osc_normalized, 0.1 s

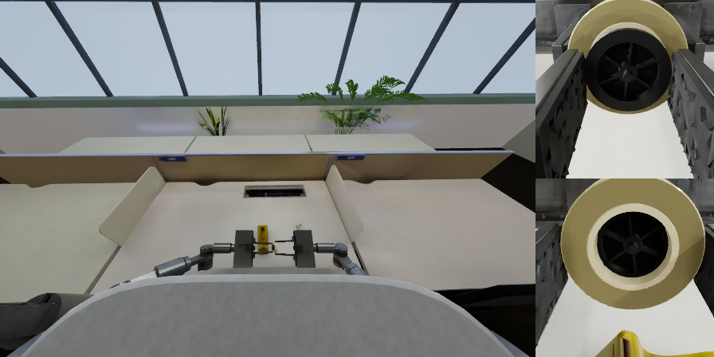R 372 -49 150, 1 100 0, 92 -1 38, 48. L 372 -13 151, 1 -100 0, -92 -1 -39, 30. Base. Camera 59 0 903, 74 0 -68, 0 -100 0

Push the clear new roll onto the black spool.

[0.000, 0.010, -0.004, -0.004, 0.002, -0.004, 0.20, 0.000, 0.000, 0.000, 0.000, 0.000, 0.000, 0.47, 0.000, 0.000, 0.000]
